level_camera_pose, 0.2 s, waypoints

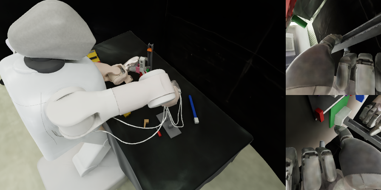R 121 906 771, -44 69 57, -89 -27 -37, 47, tips -51 -69 201, -47 -125 200, -22 -78 97, -3 -80 91, 16 -85 80. L 37 809 848, 95 0 -31, 31 2 95, 13, tips -40 85 192, -40 107 193, -25 78 97, -3 80 93, 15 86 83. Camera 950, -1 79 61, 100 1 0
R530726443456569557411473463047t500500500i500500500m500500500r500500500l500500500 L509702462595500469531502595013t500500500i500500500m500500500r500500500l500500500

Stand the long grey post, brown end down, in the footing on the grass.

R530726443456569557411473463050 L509703462595500469531502595042t494489504i496513504
